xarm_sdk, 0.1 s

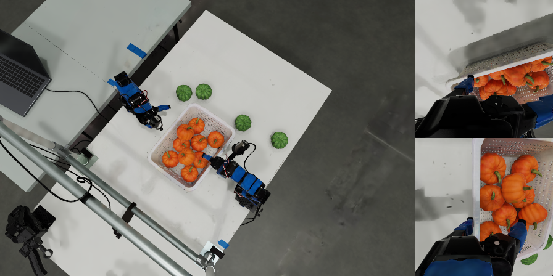R -11 -148 163, -2 35 -93, -6 93 36, 59. L -38 146 164, -10 -37 -93, 95 -32 2, 96. Camera -167 -240 1282, 19 16 -97, 64 -77 0
right.set_servo_cartesian([-10.9, -148.1, 163.5, 159.2, 0.2, -176.3])
right.set_gripper_position(453)
left.set_servo_cartesian([-38.2, 146.0, 164.2, 178.5, 22.3, 70.7])
left.set_gripper_position(738)

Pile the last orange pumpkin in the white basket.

right.set_servo_cartesian([-10.9, -148.0, 163.9, 159.0, 0.2, -176.3])
right.set_gripper_position(459)
left.set_servo_cartesian([-38.8, 146.8, 167.0, 178.5, 22.9, 70.5])
left.set_gripper_position(736)
